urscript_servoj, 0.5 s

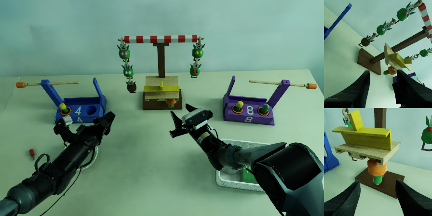R joints 28 117 -44 -3 -56 1, 437 -70 125, 86 49 -17, 49 -87 0, 57. L joints -16 79 -26 13 -32 -64, 355 167 208, 88 -38 -27, -2 -61 79, 45. Camera 16 -12 766, 56 1 -83, 0 -100 -2
servoj([0.4837, 2.0471, -0.7747, -0.0554, -0.9839, 0.0178]) # right
rq_move(109) # right
servoj([-0.2803, 1.3724, -0.4545, 0.2204, -0.5554, -1.1234]) # left
rq_move(141) # left

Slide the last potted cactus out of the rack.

servoj([0.4885, 2.1189, -0.9301, -0.0572, -0.9010, 0.0227]) # right
rq_move(107) # right
servoj([-0.2798, 1.3724, -0.4542, 0.2213, -0.5546, -1.1239]) # left
rq_move(142) # left
